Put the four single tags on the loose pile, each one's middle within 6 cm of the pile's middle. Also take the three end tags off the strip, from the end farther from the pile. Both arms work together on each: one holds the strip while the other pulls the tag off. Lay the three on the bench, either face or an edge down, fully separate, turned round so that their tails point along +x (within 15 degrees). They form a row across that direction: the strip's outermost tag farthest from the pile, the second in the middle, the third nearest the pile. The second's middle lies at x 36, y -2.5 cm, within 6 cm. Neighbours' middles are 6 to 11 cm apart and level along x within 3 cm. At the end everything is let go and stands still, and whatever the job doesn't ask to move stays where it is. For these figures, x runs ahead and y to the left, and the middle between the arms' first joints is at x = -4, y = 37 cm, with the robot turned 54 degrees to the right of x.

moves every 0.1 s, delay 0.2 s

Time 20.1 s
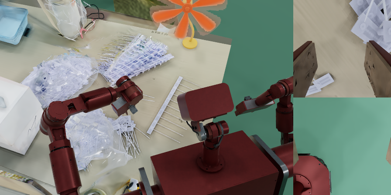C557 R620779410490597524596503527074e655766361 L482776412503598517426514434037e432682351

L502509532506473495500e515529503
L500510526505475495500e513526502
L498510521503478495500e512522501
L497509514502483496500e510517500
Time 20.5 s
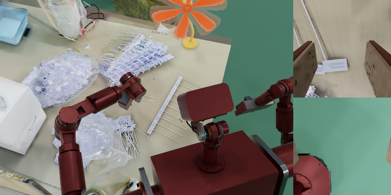C557 R620779410490597524596503527074e655766361 L483778427501596527460526412037e437693353

L498506507501490498500e505510500
L499502502501497500500e502504500
hold
hold
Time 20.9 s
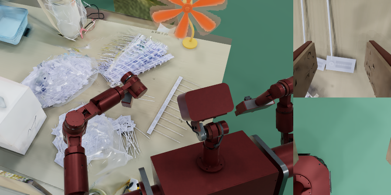C557 R620779410490597524596503527074e655766361 L482781432499595530480530407037e440699353

hold
hold
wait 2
L500504505500499500478
L499508510500499500478
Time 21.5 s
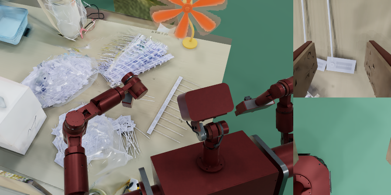C557 R620779410490597524596503527074e655766361 L482781432499595531479530407037e441699353

L500507507499500499492
L500507507
L500509509
L501507507
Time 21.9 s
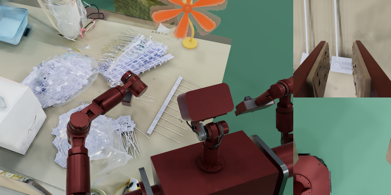C557 R620779410490597524596503527074e655766361 L481783436499595530481530406016e444701353

L501509504
L501513503
L501512501
L501507501
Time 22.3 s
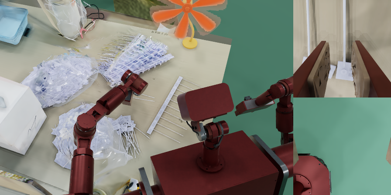C557 R620779410490597524596503527074e655766361 L480787438499595530481530406016e449704353

L500505501
L501504501500500500492
L500503501500500500492
L500502501500500500491
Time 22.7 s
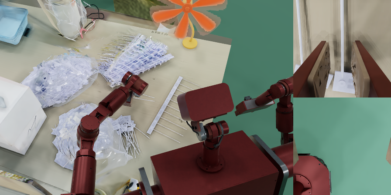C557 R620779410490597524596503527074e655766361 L481790439499595530481530406013e452706353

L501501500500500500493
hold
hold
L500494500
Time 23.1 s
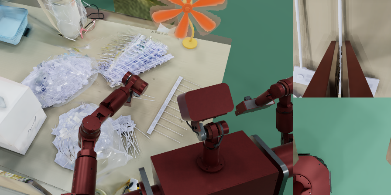C557 R620779410490597524596503527074e655766361 L480791439499595530481530406001e452707353

L500488500
L501482494
L500477489
L500473482
L501471477
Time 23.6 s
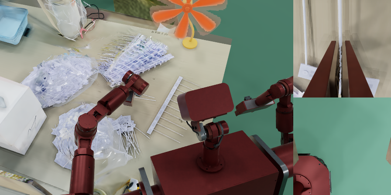C557 R620779410490597524596503527074e655766361 L482786437500596530481529406001e448703353

L499483487e483481499
L498495498e496490500
hold
hold
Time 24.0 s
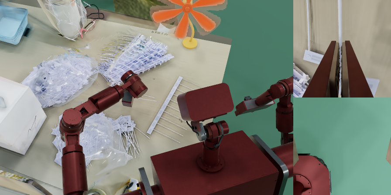C557 R620779410490597524596503527074e655766361 L482777431500595530481530406001e439695353

hold
L502499498500502501500e499498500
L504498494500508501500e497494500
L506498489499516502500e492489499
L508497483499522503500e490485498
